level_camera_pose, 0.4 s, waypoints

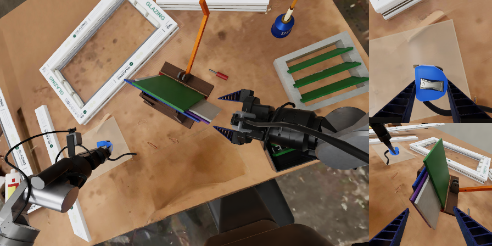R -19 546 72, -88 42 24, 19 -16 97, 82. L -470 654 -42, -10 91 39, 97 0 26, 52. Camera 692, -22 97 8, 98 22 0
R495637268412542524519484597082 L383663240490591539597500526052

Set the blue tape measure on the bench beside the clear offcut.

R495637268413542524519484597082 L397663247490591540597500525012
